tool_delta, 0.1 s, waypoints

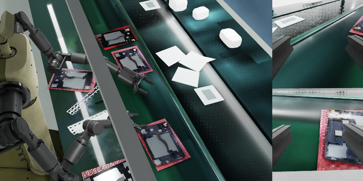R 32 1440 1178, 78 44 45, 50 0 -87, 75. L 84 1417 1403, 87 28 -41, -44 6 -89, 78. Base. Head 0 47. Camera 1486, 0 71 70, 100 0 0

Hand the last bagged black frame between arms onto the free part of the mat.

R500500500500500500503 L500500500500501500500 B503489478
